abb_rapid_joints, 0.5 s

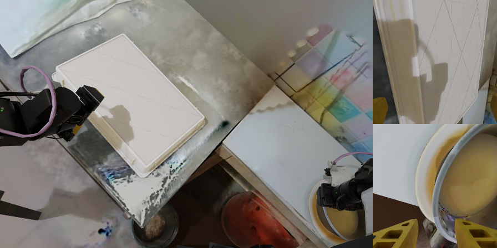R joints -37 90 64 -49 16 -43, 236 -632 111, 4 -37 -93, 6 -93 37, 35. L joints -49 79 45 -11 -18 -102, 278 153 129, 67 -31 -68, 57 -37 73, 94. Camera 1 -8 774, 45 -15 -88, 21 -94 27
T_ROB_R: MoveAbsJ [-36.8,90.1,64.3,-49.1,15.5,-42.9], vmax, fine, tool0;
T_ROB_R: g_MoveTo 34.6;
T_ROB_L: MoveAbsJ [-49.2,79.1,44.7,-11.3,-18.0,-101.5], vmax, fine, tool0;
T_ROB_L: g_MoveTo 94.3;

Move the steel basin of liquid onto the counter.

T_ROB_R: MoveAbsJ [-40.2,96.2,58.8,-39.6,16.3,-46.5], vmax, fine, tool0;
T_ROB_R: g_MoveTo 34.5;
